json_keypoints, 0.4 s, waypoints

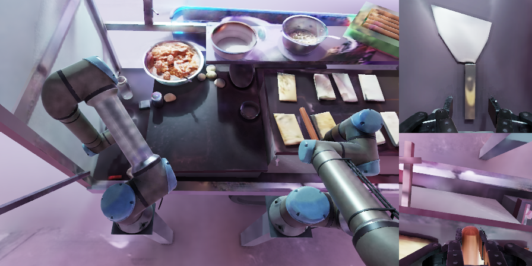R 267 -460 382, 19 3 -98, -15 99 0, 24. L 463 493 40, 0 1 -100, 4 -100 -1, 53. Camera -175 30 1289, 49 2 -87, 2 -100 -1
{"right": {"points": [244.8, -462.9, 500.1, 270.5, -481.4, 382.3, 263.8, -438.2, 382.2]}, "left": {"points": [463.0, 492.3, 159.8, 464.9, 456.5, 39.6, 461.9, 529.4, 40.0]}}

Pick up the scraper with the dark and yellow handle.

{"right": {"points": [244.8, -462.8, 500.4, 268.9, -469.7, 382.6, 265.8, -449.8, 382.5]}, "left": {"points": [457.3, 493.0, 139.0, 458.2, 466.0, 19.0, 455.8, 520.1, 19.0]}}
